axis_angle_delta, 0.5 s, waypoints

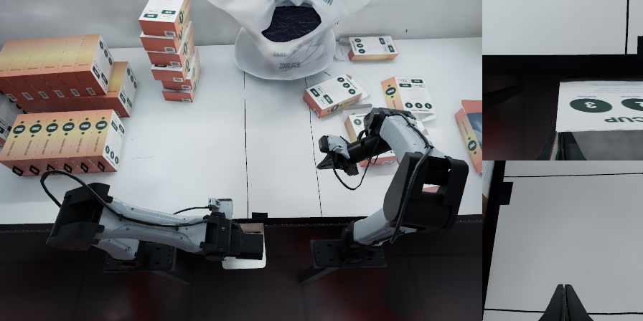R 228 -241 135, -1 71 -71, 100 0 -2, 2. L 49 56 79, 38 1 -92, 2 -100 -1, 3. Camera -145 -9 851, 49 1 -87, -2 -100 -2

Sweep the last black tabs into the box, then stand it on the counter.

right rotation: 0.35 0.55 -0.76 0.1; gripper: 0.3
left position: 0.4 -0.6 12.6; rotation: -0.08 0.98 -0.20 6.3; gripper: 0.1
